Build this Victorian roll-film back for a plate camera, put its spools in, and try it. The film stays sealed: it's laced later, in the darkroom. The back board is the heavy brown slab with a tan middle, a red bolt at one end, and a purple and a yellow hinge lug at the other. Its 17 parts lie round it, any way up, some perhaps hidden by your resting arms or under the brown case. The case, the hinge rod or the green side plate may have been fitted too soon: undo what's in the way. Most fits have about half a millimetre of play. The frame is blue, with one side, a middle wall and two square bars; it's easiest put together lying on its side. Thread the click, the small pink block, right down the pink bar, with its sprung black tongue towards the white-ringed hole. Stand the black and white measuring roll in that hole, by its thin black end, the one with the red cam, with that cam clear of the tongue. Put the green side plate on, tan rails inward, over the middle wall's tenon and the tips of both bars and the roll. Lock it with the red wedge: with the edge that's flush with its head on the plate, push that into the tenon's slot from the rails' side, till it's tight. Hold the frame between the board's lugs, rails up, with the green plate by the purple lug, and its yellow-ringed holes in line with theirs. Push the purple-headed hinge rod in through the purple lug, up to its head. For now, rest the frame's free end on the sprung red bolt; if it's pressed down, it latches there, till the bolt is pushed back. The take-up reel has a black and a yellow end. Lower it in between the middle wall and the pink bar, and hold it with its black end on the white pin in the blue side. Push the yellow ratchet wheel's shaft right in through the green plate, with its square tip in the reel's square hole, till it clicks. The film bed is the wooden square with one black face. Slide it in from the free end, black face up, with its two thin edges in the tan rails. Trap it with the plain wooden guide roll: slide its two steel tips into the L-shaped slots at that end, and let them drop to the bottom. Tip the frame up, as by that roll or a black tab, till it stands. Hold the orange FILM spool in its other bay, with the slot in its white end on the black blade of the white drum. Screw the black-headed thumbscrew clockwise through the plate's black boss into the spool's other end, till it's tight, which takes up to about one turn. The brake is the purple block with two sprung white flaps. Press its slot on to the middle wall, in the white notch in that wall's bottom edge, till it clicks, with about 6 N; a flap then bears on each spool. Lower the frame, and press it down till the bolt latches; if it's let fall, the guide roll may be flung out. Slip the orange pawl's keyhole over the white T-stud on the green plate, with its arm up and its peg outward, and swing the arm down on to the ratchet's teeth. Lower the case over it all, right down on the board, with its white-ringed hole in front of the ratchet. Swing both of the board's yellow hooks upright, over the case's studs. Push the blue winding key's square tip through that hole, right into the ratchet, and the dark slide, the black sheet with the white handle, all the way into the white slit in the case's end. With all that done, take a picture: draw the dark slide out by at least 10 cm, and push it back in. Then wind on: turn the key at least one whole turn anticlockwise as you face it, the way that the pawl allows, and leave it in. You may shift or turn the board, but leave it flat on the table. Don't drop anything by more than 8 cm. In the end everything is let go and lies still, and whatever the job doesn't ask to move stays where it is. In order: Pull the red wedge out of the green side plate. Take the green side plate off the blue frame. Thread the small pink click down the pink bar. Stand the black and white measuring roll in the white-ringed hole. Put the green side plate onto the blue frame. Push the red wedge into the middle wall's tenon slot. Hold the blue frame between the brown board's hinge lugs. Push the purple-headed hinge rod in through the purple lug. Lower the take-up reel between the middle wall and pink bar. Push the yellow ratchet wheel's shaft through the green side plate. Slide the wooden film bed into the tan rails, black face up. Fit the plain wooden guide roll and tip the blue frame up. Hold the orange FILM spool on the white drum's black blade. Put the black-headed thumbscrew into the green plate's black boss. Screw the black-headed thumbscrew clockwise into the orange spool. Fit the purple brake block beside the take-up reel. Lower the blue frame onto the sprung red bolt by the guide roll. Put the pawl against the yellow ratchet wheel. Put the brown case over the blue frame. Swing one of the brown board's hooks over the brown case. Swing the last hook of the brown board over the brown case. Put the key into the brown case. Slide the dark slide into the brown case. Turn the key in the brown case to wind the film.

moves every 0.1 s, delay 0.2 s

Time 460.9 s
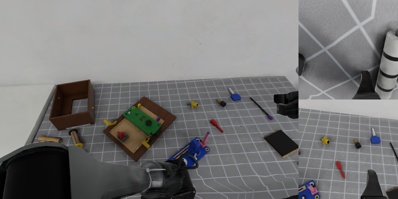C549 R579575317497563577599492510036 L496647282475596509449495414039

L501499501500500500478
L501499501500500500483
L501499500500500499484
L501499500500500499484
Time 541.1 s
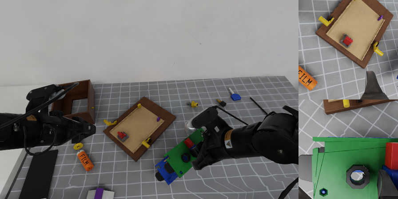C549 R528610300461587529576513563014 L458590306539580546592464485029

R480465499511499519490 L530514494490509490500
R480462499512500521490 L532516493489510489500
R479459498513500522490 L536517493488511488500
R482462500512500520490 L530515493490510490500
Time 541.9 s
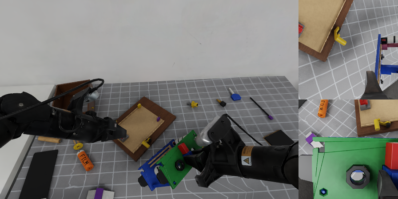C549 R521602293437570534567526569014 L477596306563574523577441478029

R489468508509502513490 L516509492493506495500
R491470510508503511490 L513508492494505496500
R493472511507503509490 L512508492494505496500
R493473511507503508490 L513508492494505496500
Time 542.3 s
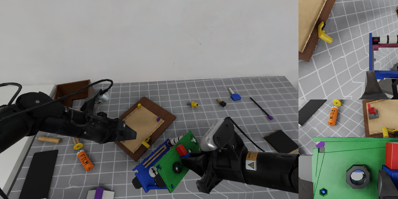C549 R519600291432564535564529571014 L483598306569570516572434477029

R493474511507503508490 L513508492495505496500
R493473511507503508490 L512508492495505496500
R494476510506503507490 L512508492495505496500
R496482507504502505490 L510508492495505497500
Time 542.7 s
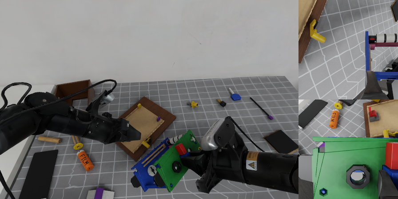C549 R518598291430562537564530571014 L486599306573567512568431477029

R498490504502501503490 L508507492495504498500
R499496501 L505506492496503499500
L504505492496503500500
L503504492497503500500
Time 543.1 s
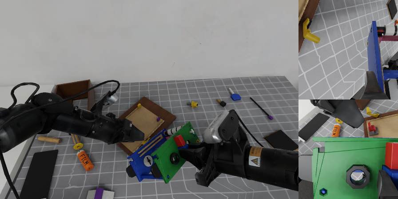C549 R517593293428556541564530571014 L488600306575566509566428477029

L503504492497502500500
L502504494497502500500
L501503496
L501502497
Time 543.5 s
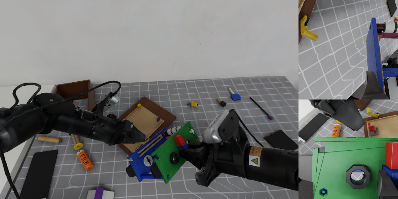C549 R517593294428556541564530571014 L489601304575566507565428477029

hold
hold
hold
hold
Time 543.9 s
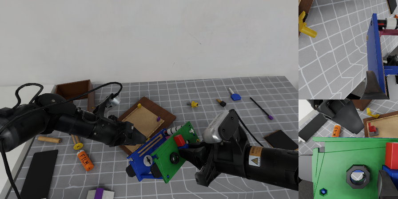C549 R517593294428556541564530571014 L489601304575566505565427477029

L502502501
L504504501
L505505502
L505505503
L506505505
L505504505
L505505505
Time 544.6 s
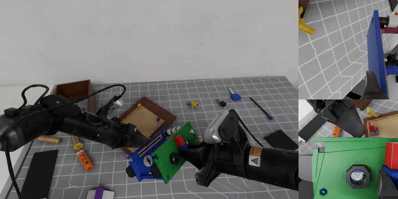C549 R517593293428556541564530571014 L491603303575566503565427478029

L506505505
L506505505
L506505505
L506505504
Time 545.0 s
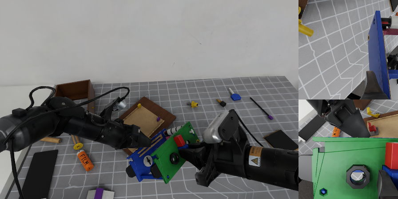C549 R517593293428556541564530571014 L493605303575566503565427478029

L505504504
L505505505
L506505505
L505505505
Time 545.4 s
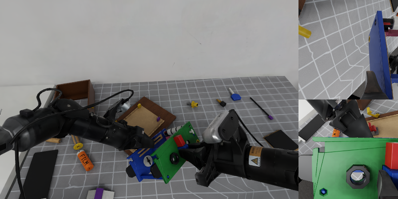C549 R517593293428556541564530571014 L495606303575566503565427478029

L504504504
L504503504
L502502504
L501501505
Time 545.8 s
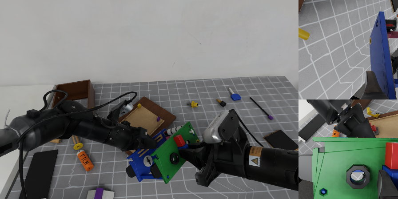C549 R517593293428556541564530571014 L497608303575566503565427478029

L500501504
L500500504
L500500504
L500500504
L500500504
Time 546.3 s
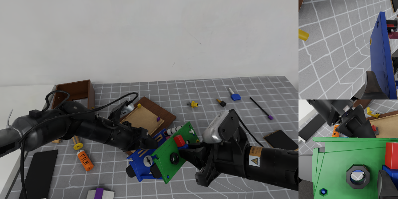C549 R517593293428556541564530571014 L497608303575566503565427478029

L500500502
hold
L500500501500499500471
L500500500500499500471
